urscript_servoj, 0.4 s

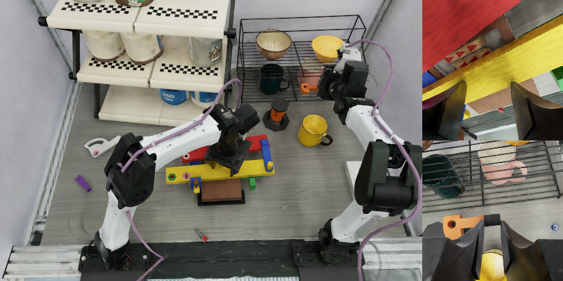R joints -8 93 66 0 -4 4, 485 -350 190, 90 -3 -43, -9 -99 -10, 20. L joints -53 116 101 -64 -5 -25, 242 -16 103, 17 -9 -98, -45 -89 0, 57. Camera -193 21 953, 53 0 -85, -2 -100 -1
servoj([-0.1365, 1.6258, 1.1587, 0.0036, -0.0699, 0.0628]) # right
rq_move(205) # right
servoj([-0.9304, 2.0300, 1.7590, -1.1168, -0.0875, -0.4378]) # left
rq_move(115) # left

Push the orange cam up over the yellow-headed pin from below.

servoj([0.0530, 1.2943, 1.0635, -0.2834, -0.0024, 0.3664]) # right
rq_move(255) # right
servoj([-0.9319, 2.0474, 1.7535, -1.1052, -0.0734, -0.4413]) # left
rq_move(116) # left
